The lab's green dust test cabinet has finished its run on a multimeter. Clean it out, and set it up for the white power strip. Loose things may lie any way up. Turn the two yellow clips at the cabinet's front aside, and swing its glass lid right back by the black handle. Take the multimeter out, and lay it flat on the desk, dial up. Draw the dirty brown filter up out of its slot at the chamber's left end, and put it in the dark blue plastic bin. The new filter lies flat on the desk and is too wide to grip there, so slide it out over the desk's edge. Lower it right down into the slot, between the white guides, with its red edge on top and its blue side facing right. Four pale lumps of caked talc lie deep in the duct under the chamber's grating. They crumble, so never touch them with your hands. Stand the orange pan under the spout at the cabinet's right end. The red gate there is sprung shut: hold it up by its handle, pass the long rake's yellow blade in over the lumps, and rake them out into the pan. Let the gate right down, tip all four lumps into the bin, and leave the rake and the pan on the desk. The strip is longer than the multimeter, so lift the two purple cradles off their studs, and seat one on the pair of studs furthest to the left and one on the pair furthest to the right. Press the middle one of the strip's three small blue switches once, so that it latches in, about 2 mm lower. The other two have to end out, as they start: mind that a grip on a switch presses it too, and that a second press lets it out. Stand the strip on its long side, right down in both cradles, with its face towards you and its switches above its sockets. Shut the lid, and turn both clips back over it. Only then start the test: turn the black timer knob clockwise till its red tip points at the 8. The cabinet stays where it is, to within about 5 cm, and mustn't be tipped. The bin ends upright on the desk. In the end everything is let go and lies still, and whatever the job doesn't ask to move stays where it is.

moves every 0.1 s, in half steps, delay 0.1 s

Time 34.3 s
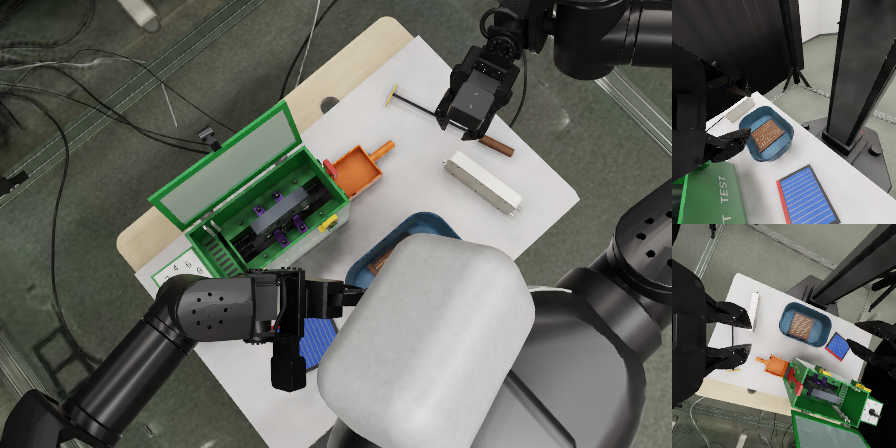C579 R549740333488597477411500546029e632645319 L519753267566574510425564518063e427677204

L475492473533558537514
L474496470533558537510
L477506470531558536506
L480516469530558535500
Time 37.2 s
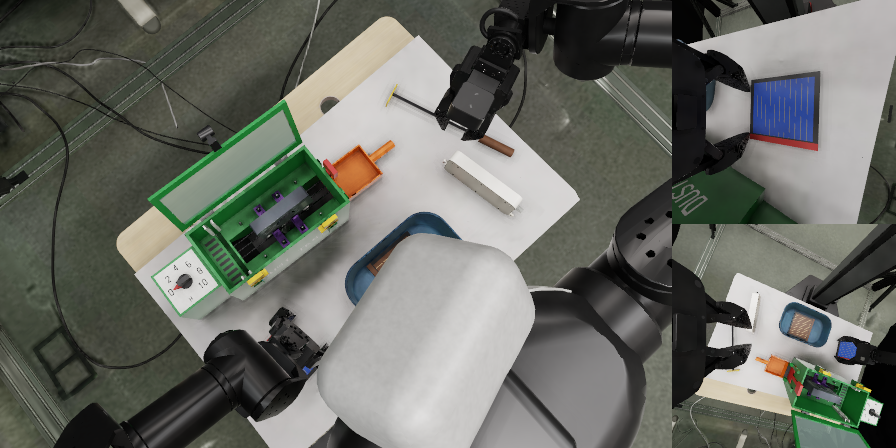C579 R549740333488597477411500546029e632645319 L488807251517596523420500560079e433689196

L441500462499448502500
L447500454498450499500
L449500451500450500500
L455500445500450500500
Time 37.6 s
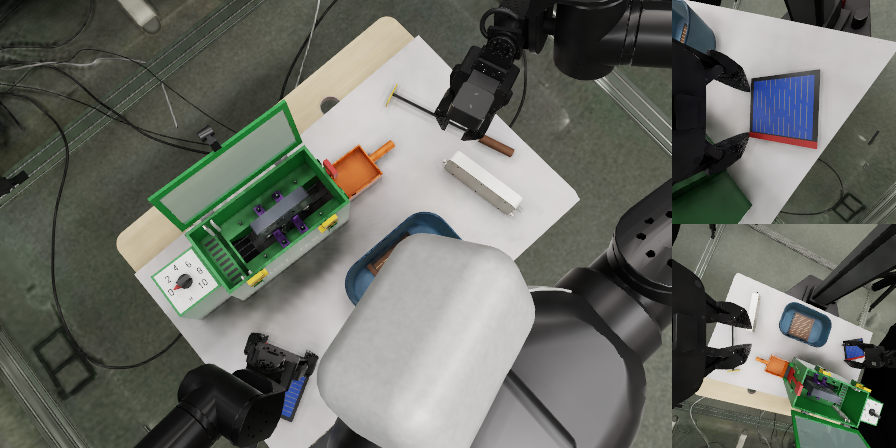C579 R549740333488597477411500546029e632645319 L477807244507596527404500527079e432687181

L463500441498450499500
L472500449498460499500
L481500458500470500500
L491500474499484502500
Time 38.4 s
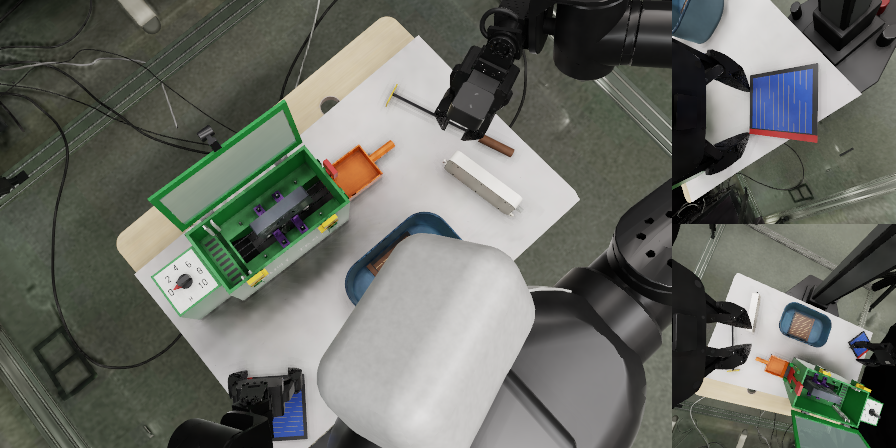C579 R549740333488597477411500546029e632645319 L469808232497596528400500491079e433684166

L500500478
L504500459
L506500446
L507500447
L508500450
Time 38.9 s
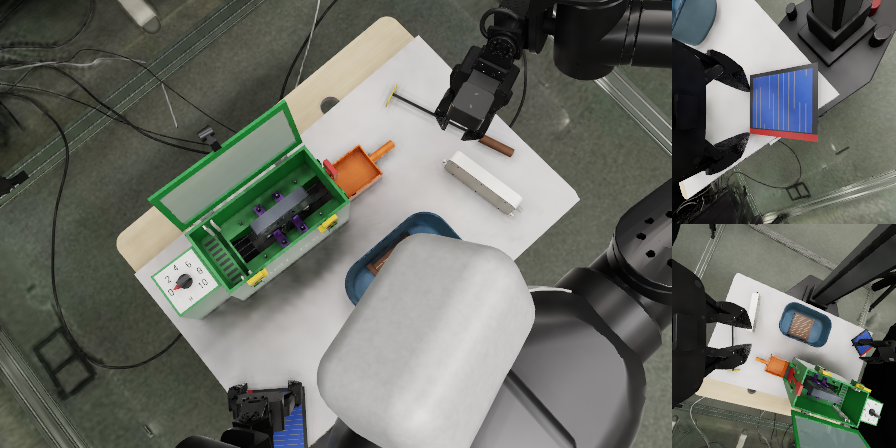C579 R549740333488597477411500546029e632645319 L469807223497596528400499491079e434682162

L507500451
L506500470
L503500488
hold
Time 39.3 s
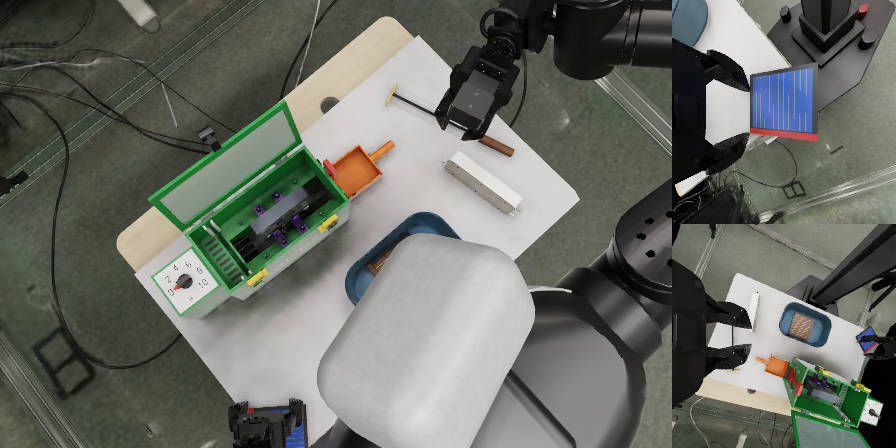C579 R549740333488597477411500546029e632645319 L470807218497596527400499491079e434680158

hold
L502478508
L499458519
L495426518503498495500
L491404513505496493500
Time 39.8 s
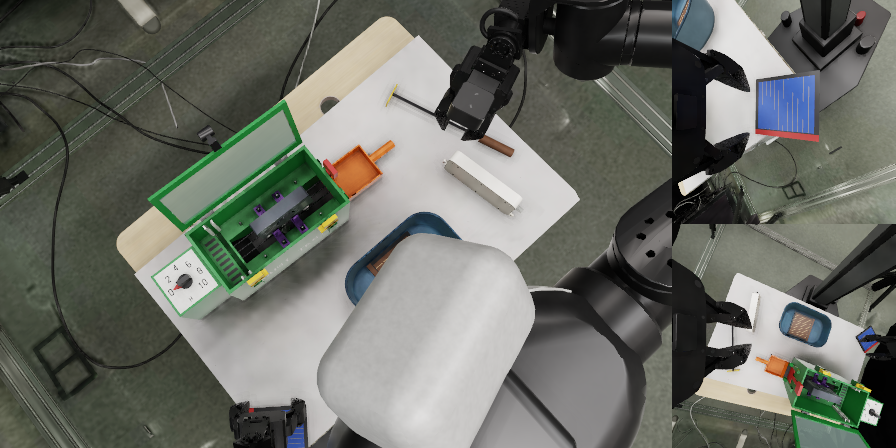C579 R549740333488597477411500546029e632645319 L471800219499596527400502490079e433674155

L486388495504492483491
L486378488506488473491
L468408466510480461478
L463440448513476449482
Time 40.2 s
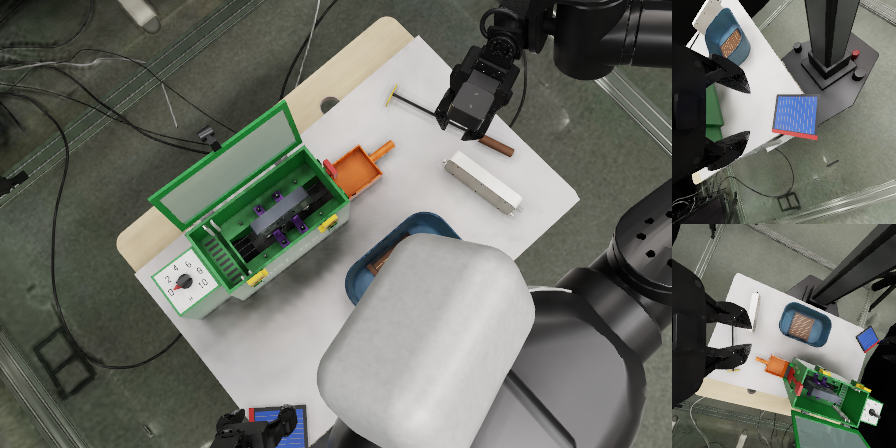C579 R549740333488597477411500546029e632645319 L472780216515594531403520484071e434659145

L447476425511472445475
L443496420511470442482
L448514413508472442481
L452524414506474441488
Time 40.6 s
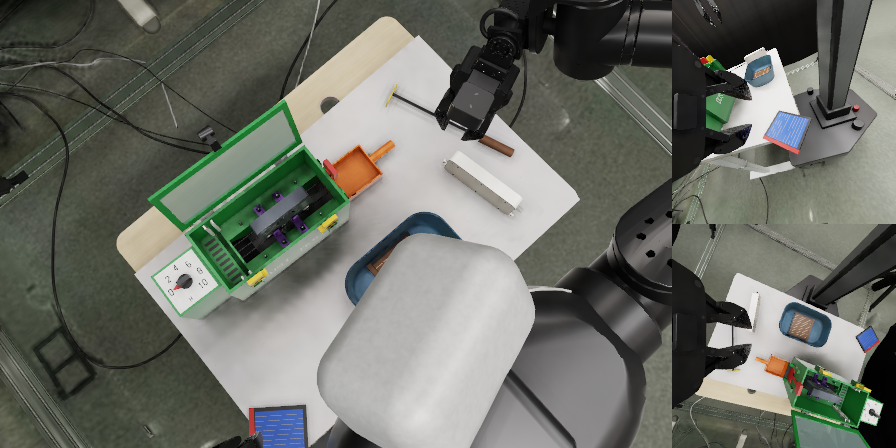C579 R549740333488597477411500546029e632645319 L464773202550572548431567472042e438651139

L466566433505478450491
L472606449504482462500
L490618464502490472500
L496620473500496483500e529648568
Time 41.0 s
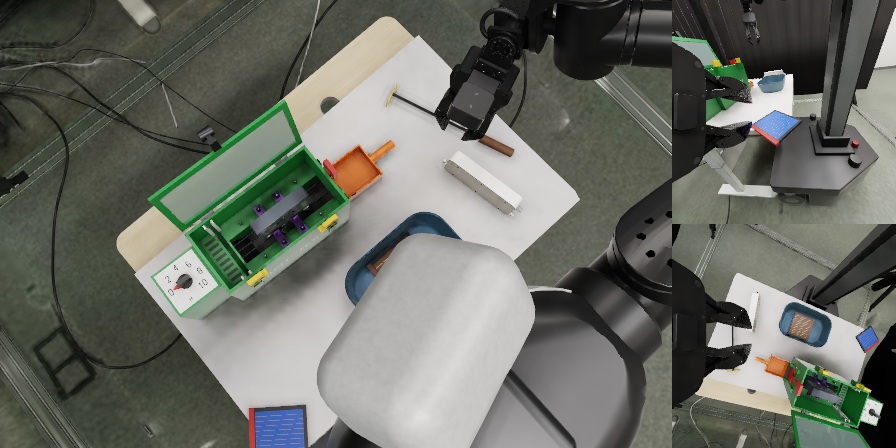C579 R549740333488597477411500546029e632645319 L459786193562552559458585469034e435667147

L499594484500498490500e542622553
L496572492500494493500
L495538497
L498516499
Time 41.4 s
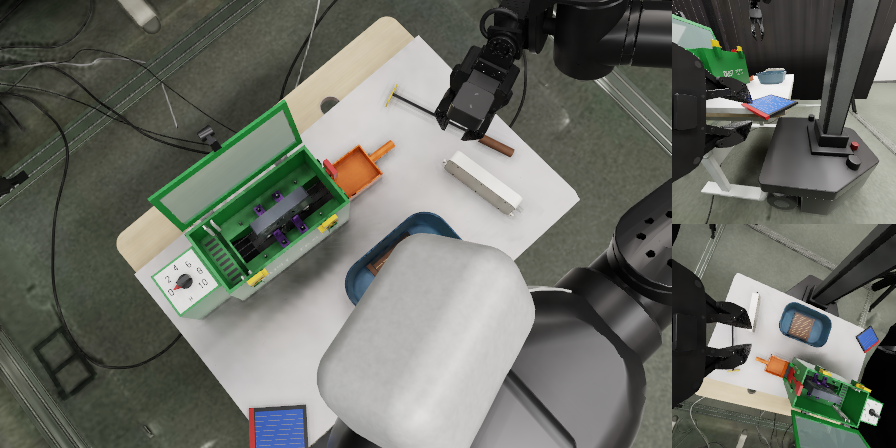C579 R549740333488597477411500546029e632645319 L459802190565546561466589468034e441689158

L494502501
L496500502
hold
hold
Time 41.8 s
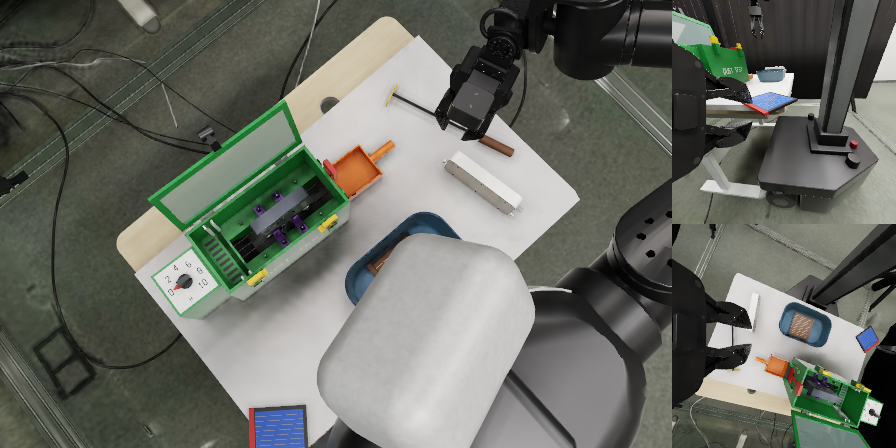C579 R549740333488597477411500546029e632645319 L459803190564547561466588468034e442691159

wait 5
L516504516
L531506533
L536504539
L532504534
L525494524
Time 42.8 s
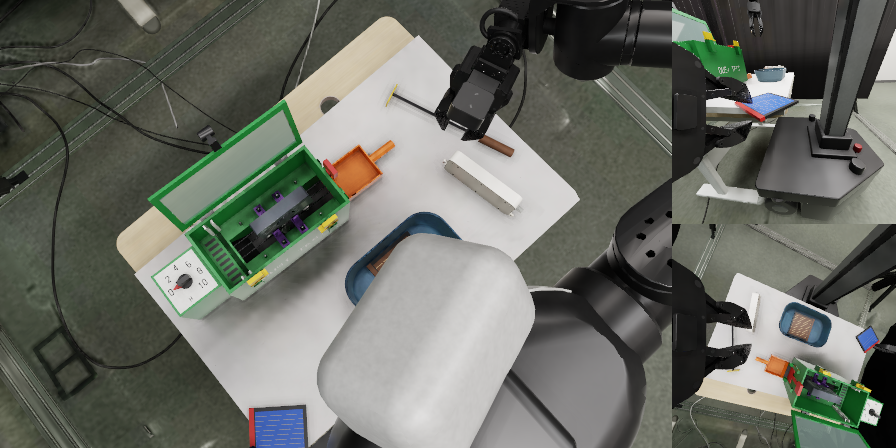C579 R549740333488597477411500546029e632645319 L466805196564547560466588467034e441690159

L516484519
L502470508502500501488
L497458501500500500488
L499452502500500500484
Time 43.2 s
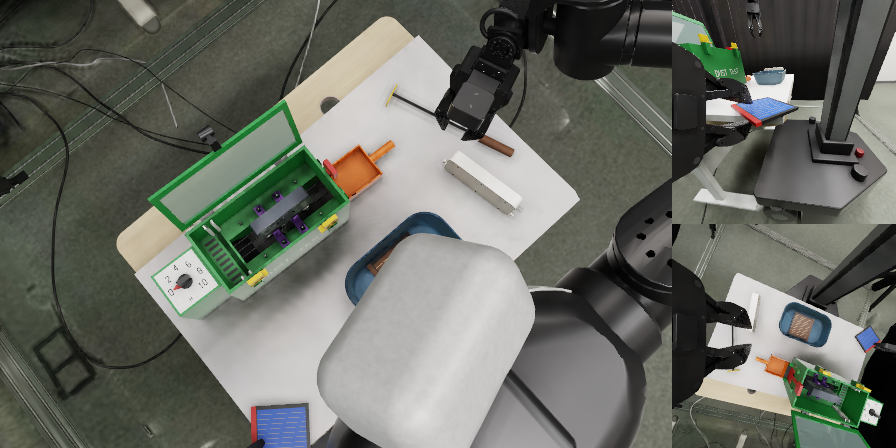C579 R549740333488597477411500546029e632645319 L468800198564547560466588467026e439685156

L503452507502500501490
L508456510502500501488
L509458511500500500492
L507474507501500498484
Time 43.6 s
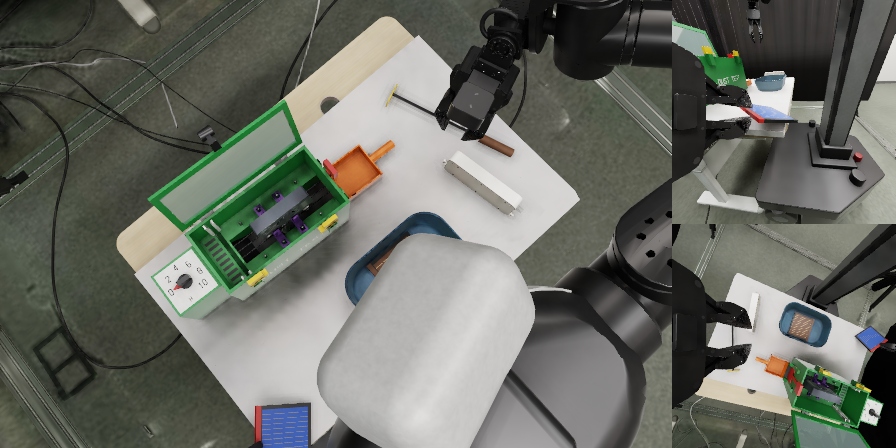C579 R549740333488597477411500546029e632645319 L469792199564547561466588467014e436678152

L499490504501500498487
L500498500500502500493
L497500501502502501494
L497500501502500501494
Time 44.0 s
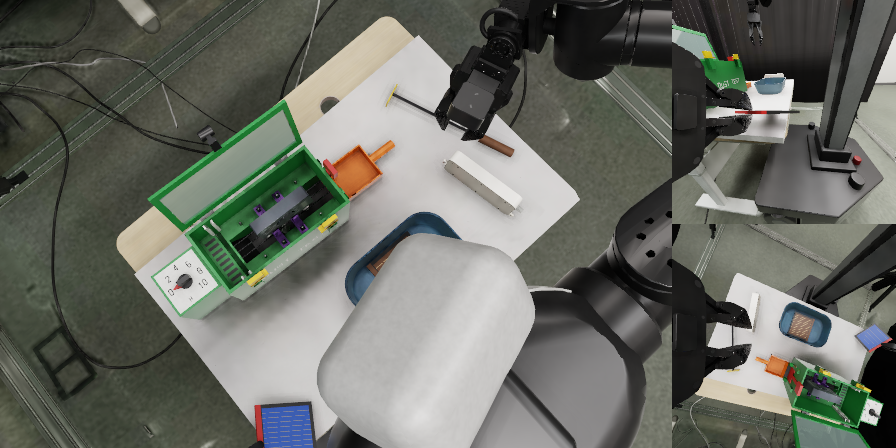C579 R549740333488597477411500546029e632645319 L469790200565547560466588468007e436675150

hold
hold
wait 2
R471510497495510504500 L500466500
R444518493490522508500 L500432500
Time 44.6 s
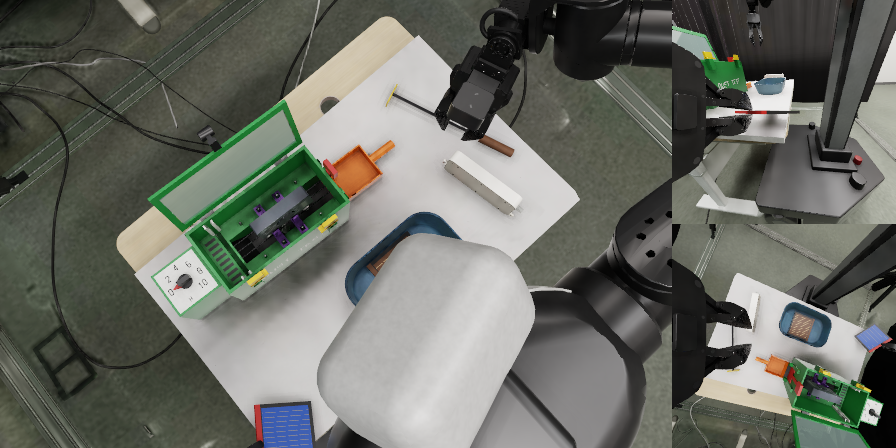C579 R547741333486596476413499549029e630646321 L470788200564547560466588468007e436671148

R414530487485534511500 L495408518497498508494
R399536484483542515500 L490398539495498514494
R398536483483540515500 L487388571497496522494
R405536486484538513500 L482390590496494531494
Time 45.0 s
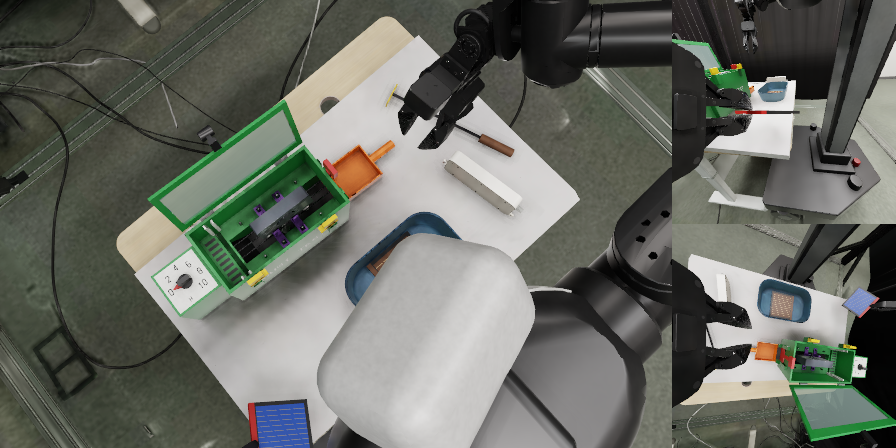C579 R530746331471591472428498569029e623650326 L468772204559554559459584464007e436656142

R426528488486528510500 L487386597495494533494
R446522490488520507500 L486388595495494533494
R472512498495512504500 L494428559499498519494
R492504502 L501472520503502507494
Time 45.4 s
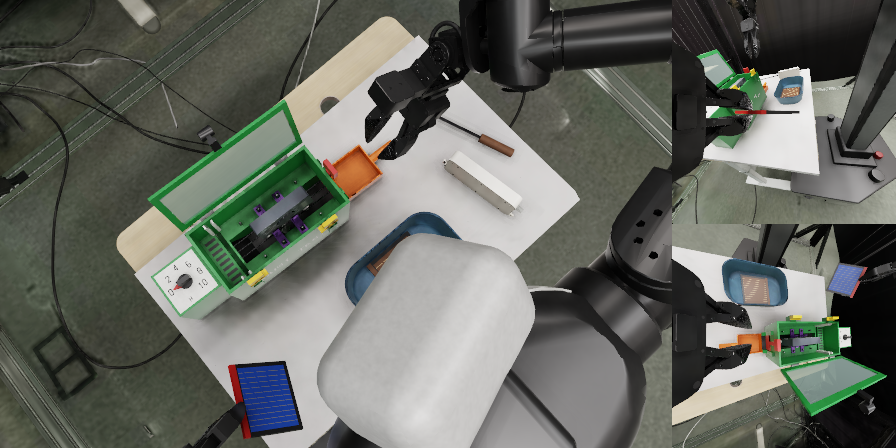C579 R516751329459586471442500581029e616654330 L465752222543569559445571457007e441639135

hold
hold
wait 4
L494458537495496514494
L486416573492494529494
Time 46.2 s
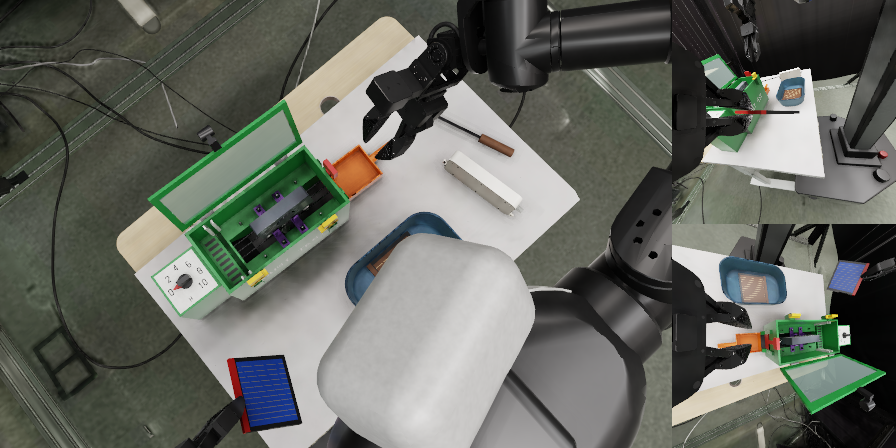C579 R515751329458586471443500582029e616654330 L464749224538573557441567454007e442637134

L487396605495496535494
L483404610493496539494
L482428626492498540494
L481448637491498542494
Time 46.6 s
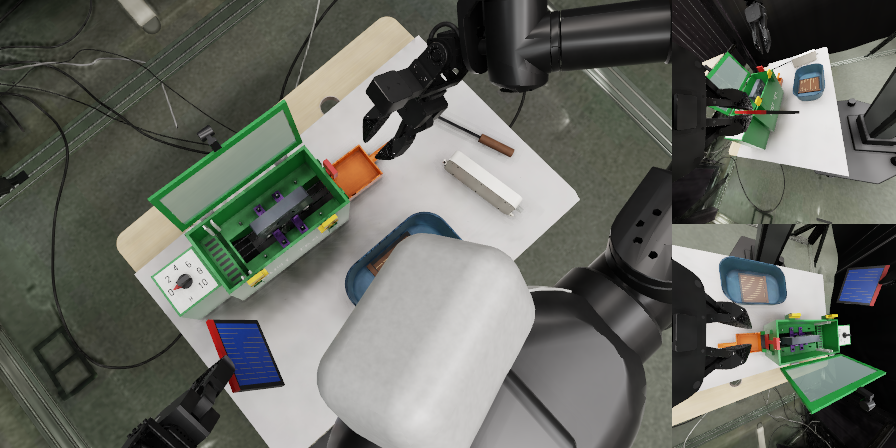C579 R515751329458586471443500582029e616654330 L459734242516584552430547446007e440639137

L487470646489496541494
L492484650490496539494
L495494649490496536494
L492500640488496535494e495618702
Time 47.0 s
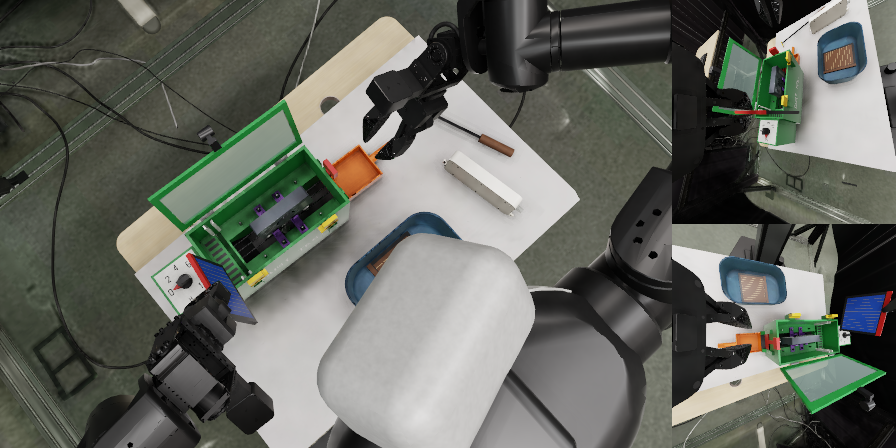C579 R515751329458586471443500582029e616654330 L453730268485590542423516438007e426664163

L500516599491498523494e512578642
L506528565497498512494
L500524524497498505494
L504510508
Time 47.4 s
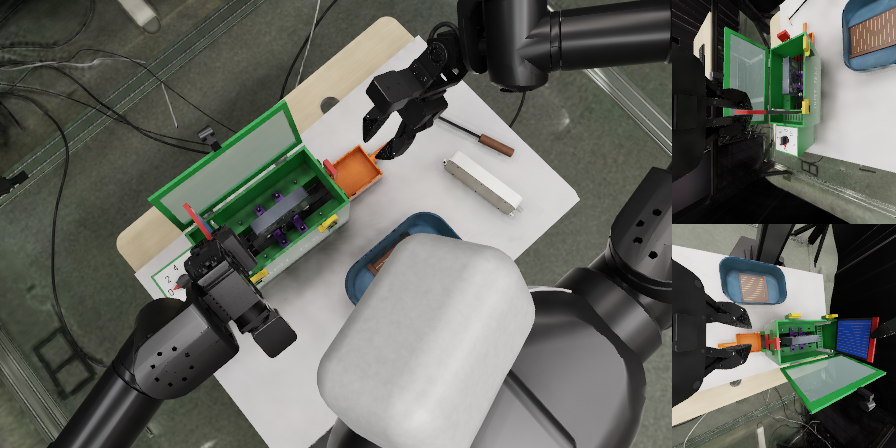C579 R515751329458586471443500582029e616654330 L452733286470588536423500436007e426679190

hold
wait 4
L501502498497502501504
L503506495
L502512497
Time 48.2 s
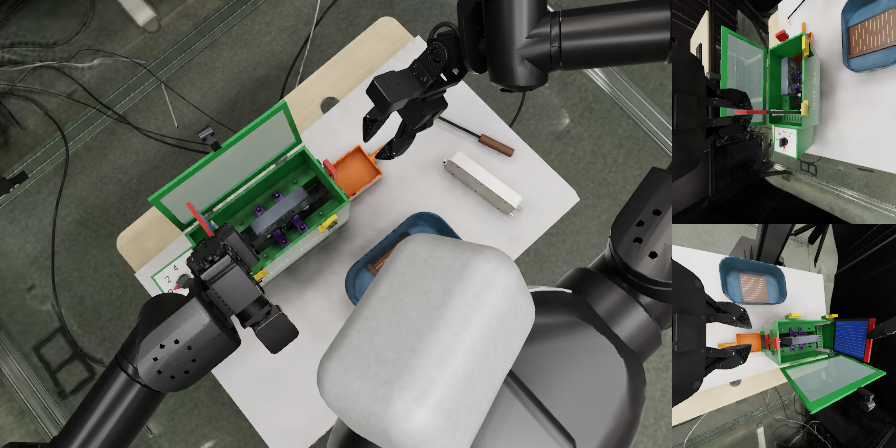C579 R515751329458586471443500582029e616654330 L452734286470589535423500436007e426679191

L502518497
L501516498e496492502
L501512498e495490504
L497506498504500508500
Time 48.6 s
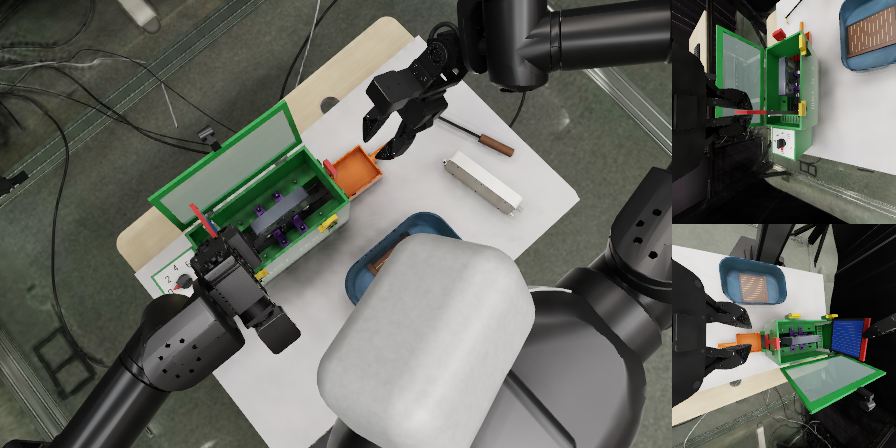C579 R515751329458586471443500582029e616654330 L453736286471589536423500437007e426679190

L497504498511500512500
L506506492514502512500
L502506494515500513500
L504512491515500513500
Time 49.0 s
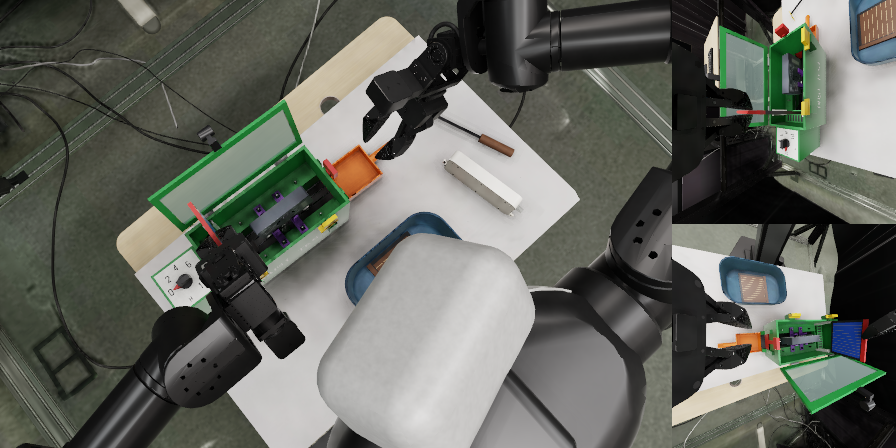C579 R515751329458586471443500582029e616654330 L452736287463582543423499437007e427681188

L507518490515500513500
L509522487512500511500
L509524487509500508500
L507524486505500506500
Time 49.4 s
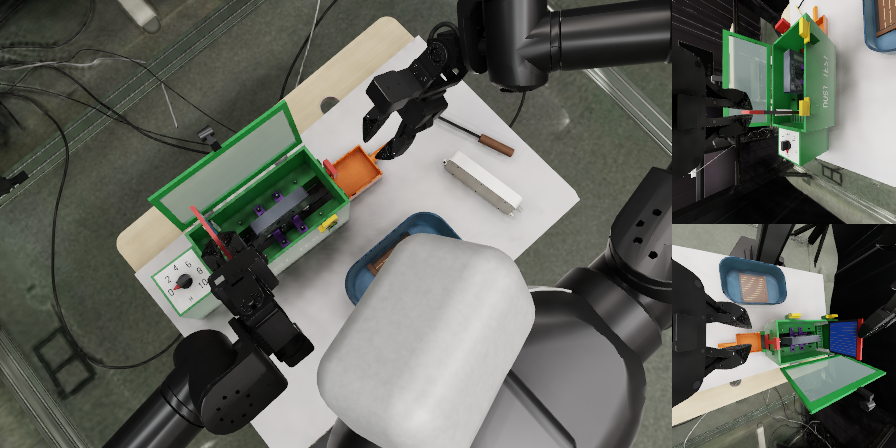C579 R515751329458586471443500582029e616654330 L453739286456573552423499436007e430685184

L507524486505500503500
L505516489
L504510491
L502506494
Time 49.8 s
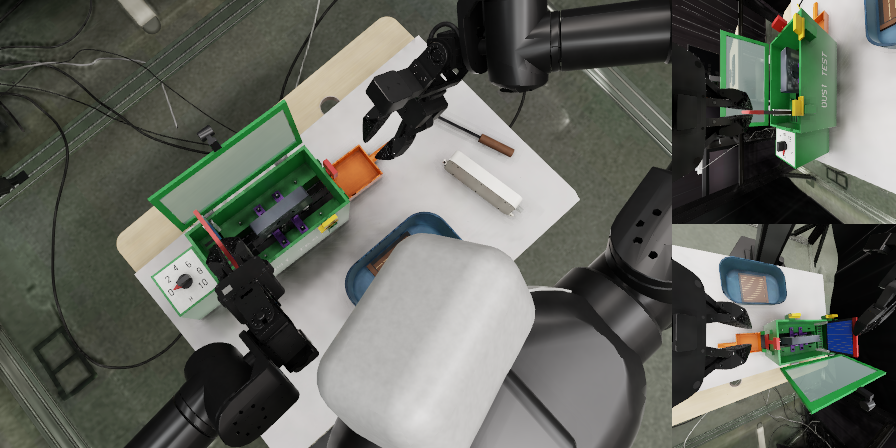C579 R515751329458586471443500582029e616654330 L454741285454570555423499436007e431687181

L502506494
L503506495
L503506495
L502506494
L502506494
L503506495
L503506495
L503506495
L502506494
L502506494
L502504497
L502504497
L502504497
L502504497
L502504497
L502502497
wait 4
L500522500
L500544500
L498558499497500498500
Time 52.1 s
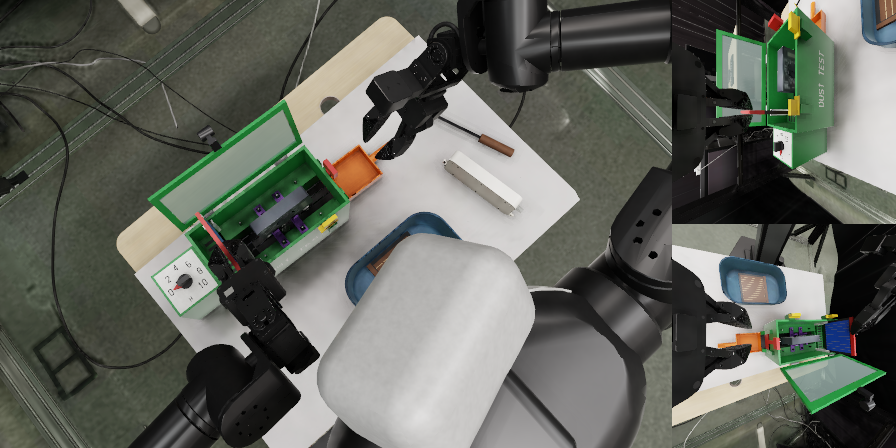C579 R515751329458586471443500582029e616654330 L454745284454570554423499436007e432688181

L500558500495500497500
L500556500490500493500
L500556500486500488500
L500546500488500489500
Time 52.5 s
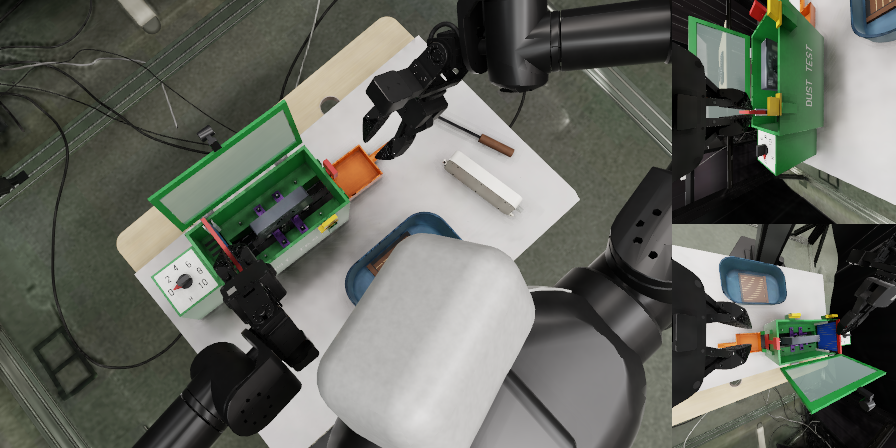C579 R515751329458586471443500582029e616654330 L454758284458576550423499436007e434690182

L497536501492500494500
L499528502495500497490
L499526502
L499516502
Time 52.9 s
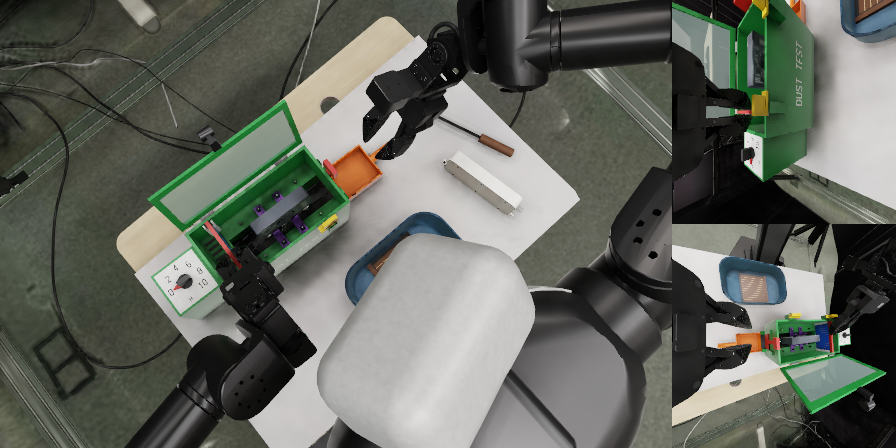C579 R515751329458586471443500582029e616654330 L454764284461579546423499436007e434691183

L499506502
L497504501
L497504501
L497504501
L497504501
L497504501
L497504501
L497504501
L497504501
L497504501
L497504501
L497504501
R527516506501510498500 L497504501498500499516
R553530512501520496500 L497504501498500499516
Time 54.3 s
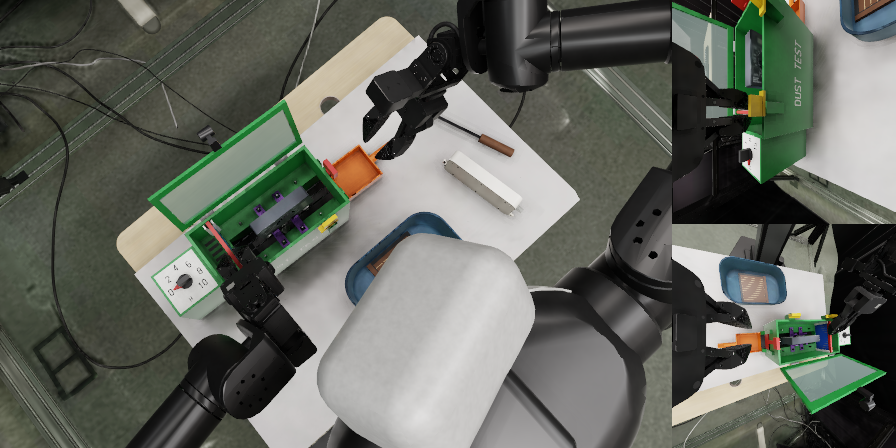C579 R516751330458586472444499583029e617654330 L454765284461580546423499436007e434691183

R587548514501532491500 L501472498500502500513
R602558517501538491500 L507436497502504501505
R614564517500540490507 L511438512500524500507
R616564519500540490507 L514460526497544498507
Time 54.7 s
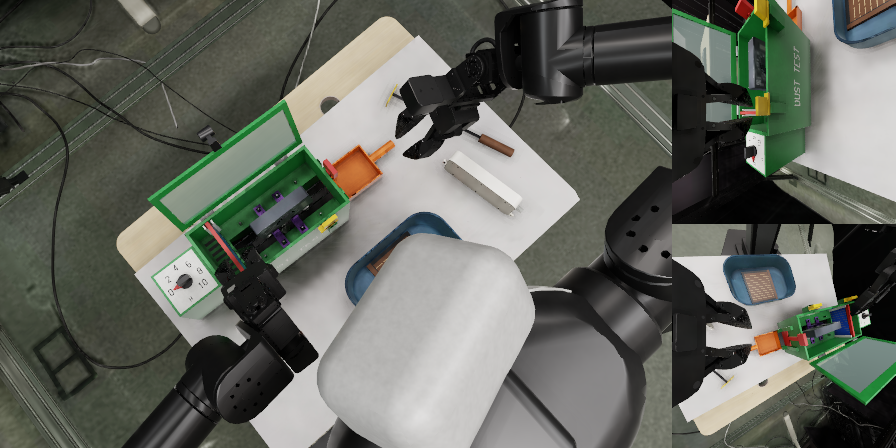C579 R532761334456588484465500594030e625651324 L457760282464581546420499440021e432688183

R617564520500540490507 L508476534492558497513
R617564520500542490500 L511484541491566499510
R617564520500542490500 L504488544492568502515
R617564520498542489500 L509490543489570502511
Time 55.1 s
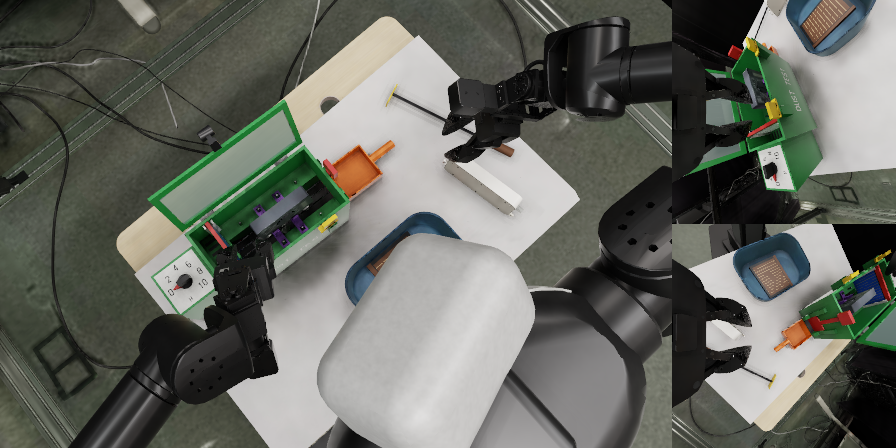C579 R554773339458591497494500600037e632648319 L463757288490586551402500482034e426678188

R619566521498542489500 L511490544488572504515
R619564521498540489500 L512490547489572505510
R616562519497538491500 L514492543488570507508e505466588
R607558517497536491500 L516494540490568508500e511462587
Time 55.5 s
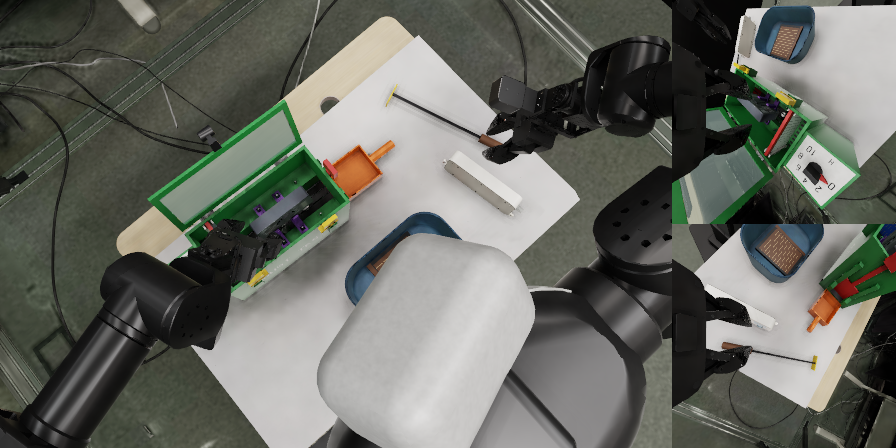C579 R576785345465593508524501597038e633648317 L468756295515590540407500536049e424669203

R584546512498528492500 L518494537491560506500
R562534509499520494500 L513496531492552509500
R530518501499510497500 L507498525495538507500
R514506497 L505498518497528505500
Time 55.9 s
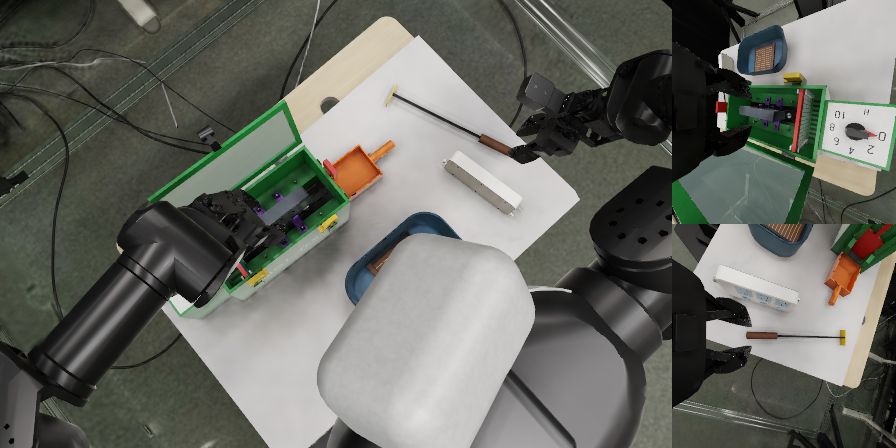C579 R591794348471595513542500591038e633651318 L472756301526593525429500571051e426662218

L499500509498514503500
L499496509
L497496505
L498496506
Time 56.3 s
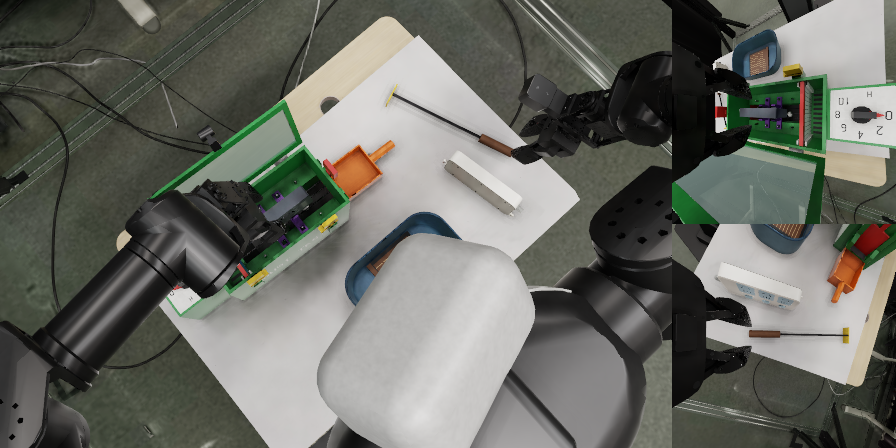C579 R592794348472595514542500591038e633651318 L472756302526594521436500577051e427659222

L498496506
L497496505
L497496505
L497496505
L497496505
L498496506
L498496503
L498498503
